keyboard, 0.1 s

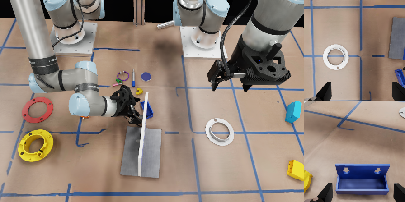R 7 787 402, 72 63 30, 38 0 -92, 88. L 247 460 306, 0 100 -7, -100 0 -2, 88. Camera 814, 5 87 49, 100 -6 0

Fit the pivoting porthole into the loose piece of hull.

R> d1 f1
